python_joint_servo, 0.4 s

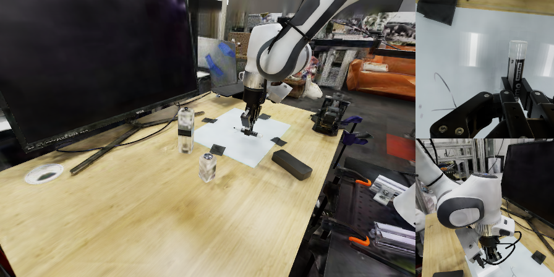R joints -3 17 -1 -133 2 149 -8, 517 -35 57, -2 1 -100, -2 100 1, 16. Camera 281 606 416, 46 -72 -52, -82 -57 5
arm.servo_j([-0.045, 0.293, -0.019, -2.322, 0.039, 2.608, -0.142])
arm.gripper.move(0.016)

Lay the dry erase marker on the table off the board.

arm.servo_j([0.033, 0.188, 0.010, -2.456, 0.005, 2.657, -0.027])
arm.gripper.move(0.000)
